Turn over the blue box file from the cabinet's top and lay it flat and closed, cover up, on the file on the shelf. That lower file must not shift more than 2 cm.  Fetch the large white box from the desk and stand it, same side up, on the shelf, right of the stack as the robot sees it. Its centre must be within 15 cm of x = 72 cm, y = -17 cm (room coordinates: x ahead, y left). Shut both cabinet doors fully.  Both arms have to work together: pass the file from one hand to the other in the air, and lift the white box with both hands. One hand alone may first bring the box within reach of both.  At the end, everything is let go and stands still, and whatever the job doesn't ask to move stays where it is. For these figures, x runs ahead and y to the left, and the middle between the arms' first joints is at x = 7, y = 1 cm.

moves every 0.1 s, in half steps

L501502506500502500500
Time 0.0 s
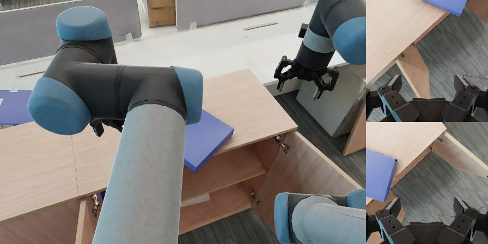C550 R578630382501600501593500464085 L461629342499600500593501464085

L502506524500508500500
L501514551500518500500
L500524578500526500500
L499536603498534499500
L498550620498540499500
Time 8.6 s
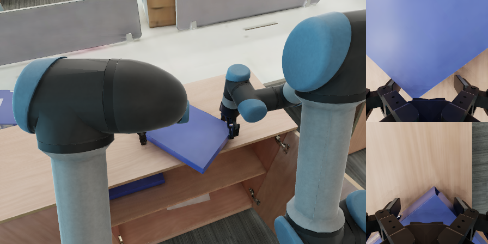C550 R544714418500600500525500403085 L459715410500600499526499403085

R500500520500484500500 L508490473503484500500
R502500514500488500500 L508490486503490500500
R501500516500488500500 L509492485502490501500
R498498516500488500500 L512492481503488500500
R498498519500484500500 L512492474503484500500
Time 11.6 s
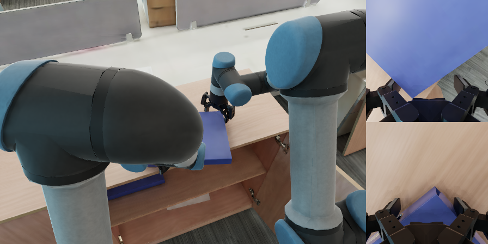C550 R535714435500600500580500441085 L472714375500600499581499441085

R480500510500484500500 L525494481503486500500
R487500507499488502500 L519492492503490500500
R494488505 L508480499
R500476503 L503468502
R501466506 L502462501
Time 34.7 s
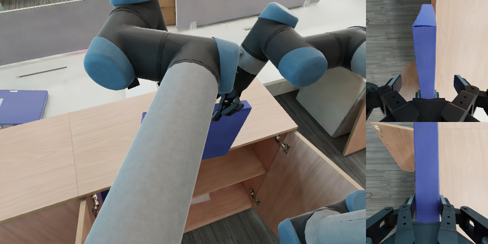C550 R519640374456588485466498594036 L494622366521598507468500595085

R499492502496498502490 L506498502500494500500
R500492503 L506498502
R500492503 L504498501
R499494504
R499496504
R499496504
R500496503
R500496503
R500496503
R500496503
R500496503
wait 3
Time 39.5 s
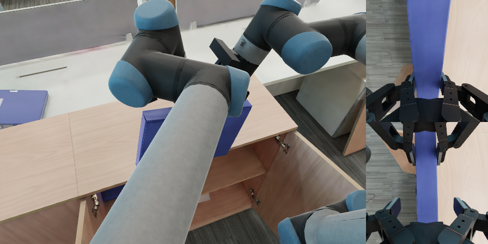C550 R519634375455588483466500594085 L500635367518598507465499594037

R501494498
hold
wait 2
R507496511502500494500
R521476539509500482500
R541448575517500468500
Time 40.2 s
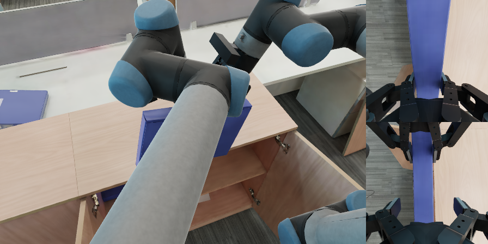C550 R520631377459590485466500594085 L500635367518598507465499594037

R557424600525502458500
R563412605527502455500
R557416593525504461500
R539440563516502472500
R518474529507502488500
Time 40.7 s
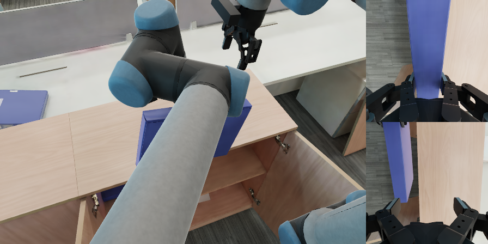C550 R533612398488599505467492594085 L500635367518598507465499594037

R502496507
R498504499
R500504500
R500504500
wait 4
L500500500508544503490
L500500500517588508490
L500500500523620510490
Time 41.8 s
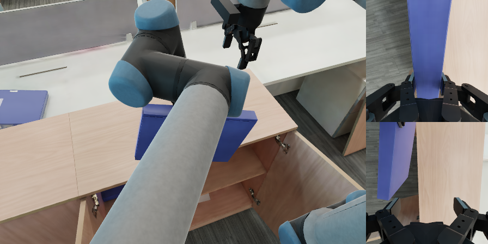C550 R533612399489599505467492594085 L500635367517598507499493600037

L500498500521620509490
L500498500521620509490
L499498502522620507490
L499500502522618507490
L499500502522618507490
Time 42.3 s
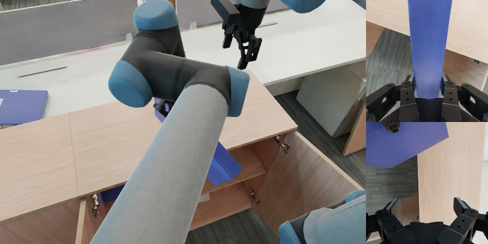C550 R533612399489599505467492594085 L500635367518598507576481562037

L500500500523618510490
L500500500523620510490
L500500500521620509490
L498500499521620509490
L498498499521618509490
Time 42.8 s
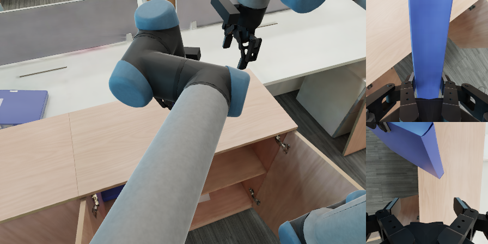C550 R533612399489599505467492594085 L500635367518598507591486461037

L499498502523618510490
L499498502521618509490
L499498502522620507490
L500498500514576505490
L502498501506530502490
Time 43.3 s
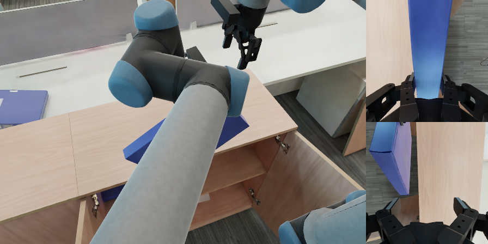C550 R533612399489599505467492594085 L500635367518598507534500406037

hold
hold
hold
hold
L502514504499500502490
L513558513497500508490
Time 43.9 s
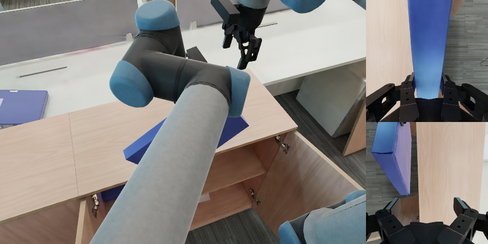C550 R533612399489599505467492594085 L501637368517598506535500406037

L525624520491498518490
L538688517488498529490
L538734499486498537490
L532762475487500546490
L514770445492502552490
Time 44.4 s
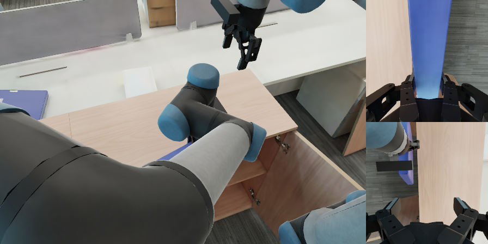C550 R533612399489599505467492594085 L508677369495600498536500407037

L488756420498506554490
L460724401504508554490
L436684397510510553490
L418638403515512549490
L411592419517514543490
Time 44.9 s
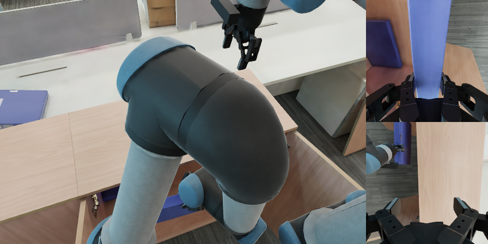C550 R533612399489599505467492594085 L496728347451587506525520405037

L417554438516514535490
L435526457513514525490
L457510477511510516490
L480502490505504506490
L492500497
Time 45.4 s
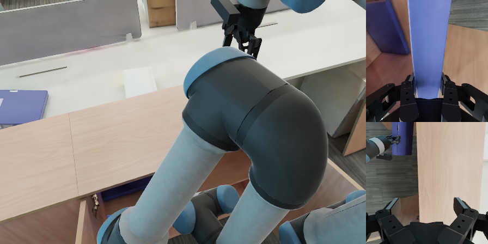C550 R533612399489599505467492594085 L486733340440578517515532406037

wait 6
L505504506
L518512526506504499490
L533526556511506496490
L548538585519508495490
L557550610523508493490
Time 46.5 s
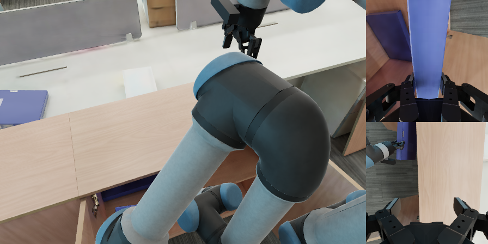C550 R533612399489599505467492594085 L492738350442578525512539409037

L560560628531510493490
L553570640535510494490
L542576644539508495490
L525580641542506497490
L502582631547502498490
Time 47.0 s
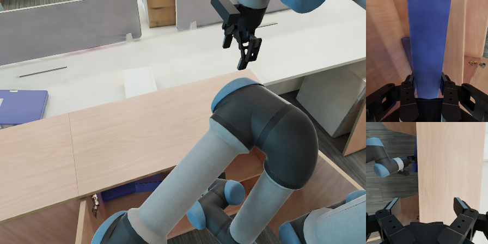C550 R533612399489599505467492594085 L503754382448568552508564424037

L479582612547500501490
L453580590548496504490
L431578563545492507490
L411574533545488507490
L398568504542486507490
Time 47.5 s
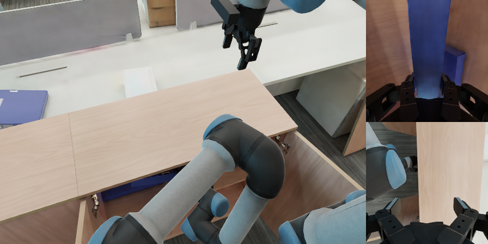C550 R533612399489599505467492594085 L490772399443543570508588453037

L389562480539484508490
L388556461532484507490
L396548452528484506490
L410538450522486504490
L430526456518488503490
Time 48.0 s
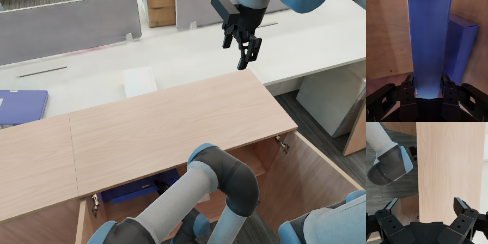C550 R533612399489599505467492594085 L468783390433523571508597476037

L455516470510492503490
L478508486504496501490
L491504495
L497502498
hold
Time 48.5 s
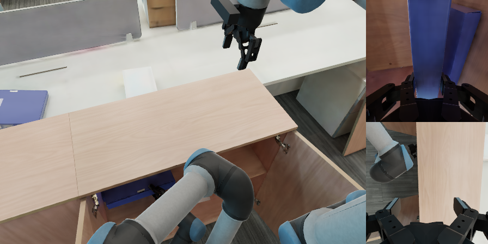C550 R533612399489599505467492594085 L464785387432520570508598479037

hold
L494506508503500502490
L488514516
L483520522506500502490
L483520522506500502490
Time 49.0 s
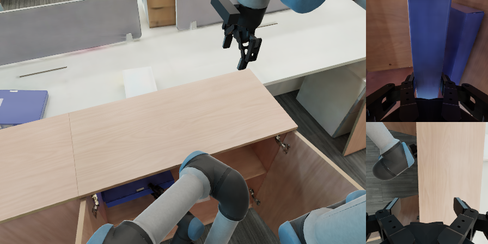C550 R533612399489599505467492594085 L462787390431517571506598482037

L484522521506500502490
L482522519506502502490
L487516513
L486516515504502501490
L488516516504500501490
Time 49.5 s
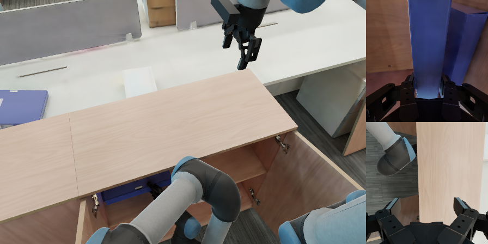C550 R533612399489599505467492594085 L459791395432513572505599486037

L483522522506500502490
L484520521506500502490
L482522519506502502490
L482522519506502502490
L486516515
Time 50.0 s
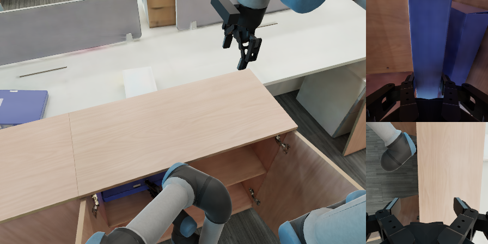C550 R533612399489599505467492594085 L456795399433509573503599490037

L491516511504500501490
L495516506
L494522505504500501490
L495522504503500502490
L496516502503500502540
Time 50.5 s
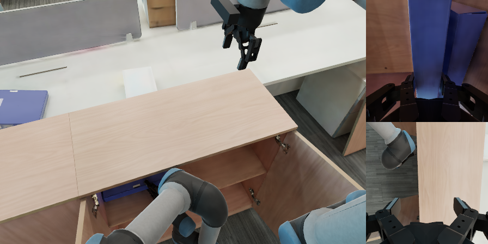C550 R533612399489599505467492594085 L455799401432506573502600494037

L497506500502500501540
L496500499500500500540
L497502500500500500540
L497500500500500500527
L499500502500500500514
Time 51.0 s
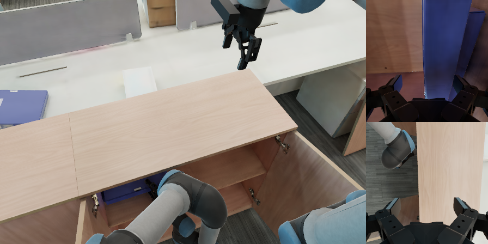C550 R533612399489599505467492594085 L455799401432506574502600494084

hold
hold
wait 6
L496500489
L494500478
L492500468
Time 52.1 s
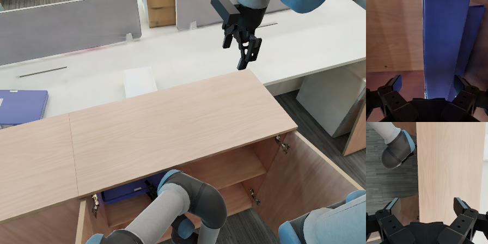C550 R533612399489599505467492594085 L454799399432506573502600494085

L490500467
L492502474
L492502474
L493504469
L491504463
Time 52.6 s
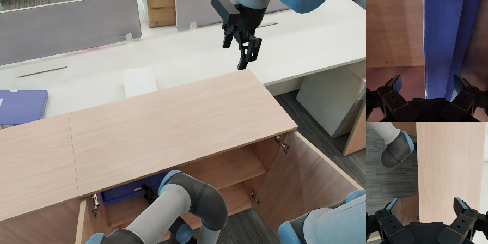C550 R533612399489599505467492594085 L452799393432506573502600494085

L491504463
L494502472
L495502484500500500460
L499502492500500500460
L499504494500500500460
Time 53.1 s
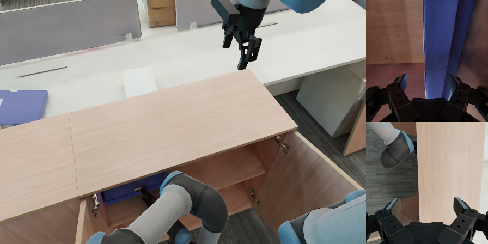C550 R533612399489599505467492594085 L451799390432505573502600495060

L499504494500500500460
L499502494500500500473
L499502494499500502482
L499502494
L501502496
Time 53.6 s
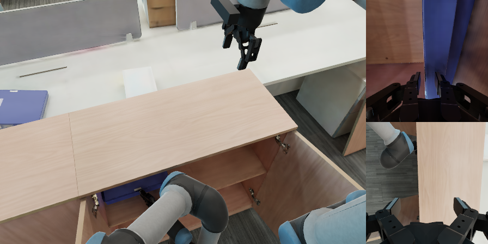C550 R533612399489599505467492594085 L451799389432505573502600494025

L501502496
L501502496
hold
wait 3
L496502512
L492502524
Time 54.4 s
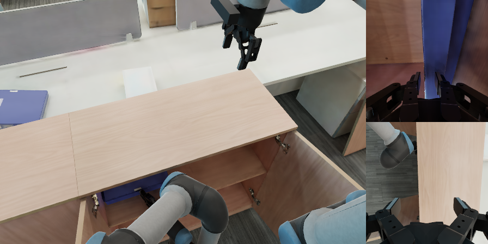C550 R533612399489599505467492594085 L451799389432505573502600494025

L488502531
L488502531
L489500534
L490500535
L491498534
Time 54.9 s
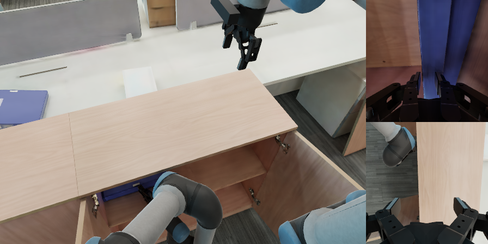C550 R533612399489599505467492594085 L448800396432505573501600494025

L493498525
L495496516
L499496512
L504494501
L508492493
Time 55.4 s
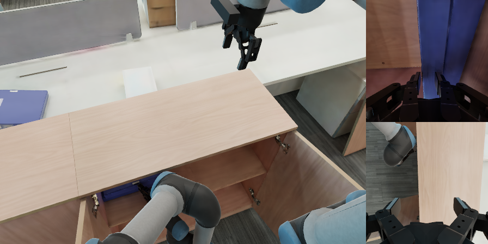C550 R533612399489599505467492594085 L448800397432506573501600494025

L508490493
L511486493501500498540
L516480489501500498540
L521476486501500498540
L521476486501500498540
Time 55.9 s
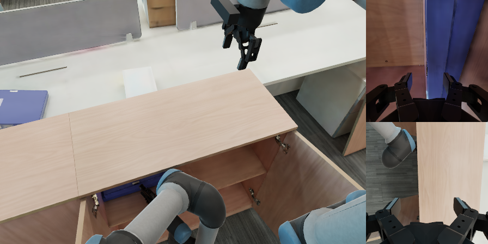C550 R533612399489599505467492594085 L451798394432506573502600494058

L520478488501500498533
L518478486501500498521
L512484494502500501508
L507490501
L504496505
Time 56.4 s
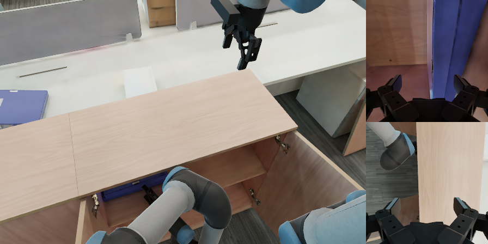C550 R533612399489599505467492594085 L453795391432505573501600494085

L502498504
L502498504
L502498504
L502498504
L502498504
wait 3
L500494500
L500478500502496501500
L500454497504492505500
L501430493505488506500
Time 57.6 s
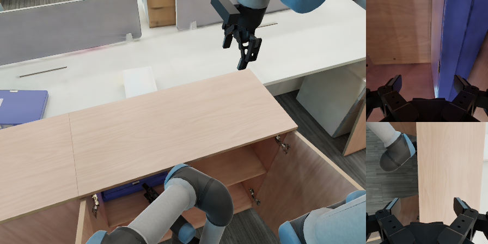C550 R533612399489599505467492594085 L453791391431504572501600495085

L498414486505484506500
L497402478504478505500
L497396468502474504500
L497396458499472502500
L498402450495472496500
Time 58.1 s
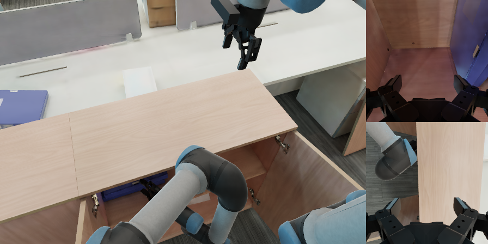C550 R533612399489599505467492594085 L453767384418500557498600497085

L498412440492472491500
L502428436488474483500
L507444432483476477500
L513460434478482470500
L520476435473488466500
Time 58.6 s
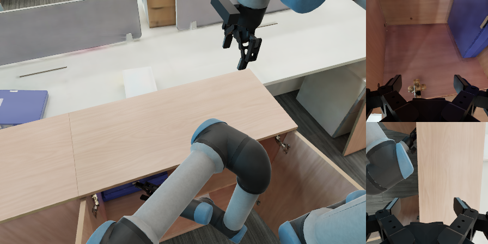C550 R533612399489599505467492594085 L454753370410521539516598485085

L529490439471494462500
L539500444472500461500
L545504452473508459500
L552508459473514459500
L555508464474518462500
